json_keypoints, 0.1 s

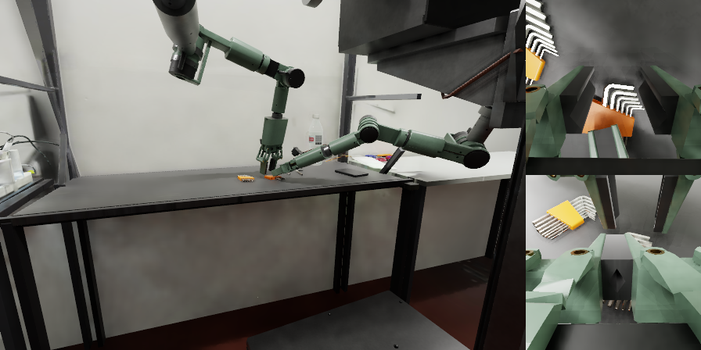R 449 54 25, 68 58 -44, 62 -78 -7, 0. L 498 68 27, 20 8 -98, 41 -91 1, 36. Camera -377 448 226, 90 -37 -23, -38 -92 0
{"right": {"points": [367.0, -15.6, 78.4, 443.0, 61.7, 25.8, 455.3, 46.0, 24.4]}, "left": {"points": [473.8, 58.2, 144.5, 509.7, 42.8, 27.6, 486.7, 93.6, 27.2]}}

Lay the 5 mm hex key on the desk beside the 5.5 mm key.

{"right": {"points": [368.4, -14.3, 81.1, 444.4, 62.5, 27.9, 456.7, 46.8, 26.5]}, "left": {"points": [473.2, 58.8, 144.0, 509.5, 43.1, 27.4, 486.9, 93.4, 26.7]}}
